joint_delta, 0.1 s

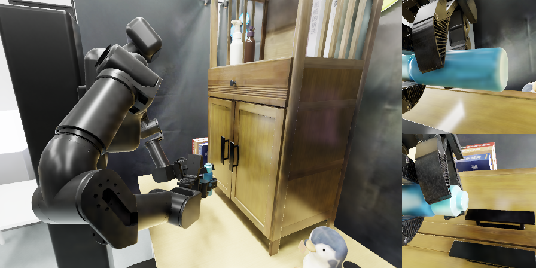R joints 33 -45 22 -118 -16 -11 7, 292 -79 232, 66 70 -27, 73 -68 1, 39. L joints -24 24 -89 -58 -135 72 22, 291 -80 285, 28 -88 38, 96 29 -1, 34. Camera -26 -759 644, 37 89 -27, 92 -39 0

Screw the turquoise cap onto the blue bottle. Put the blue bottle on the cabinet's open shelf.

R491483500513490485539461 L496501490499527499538466
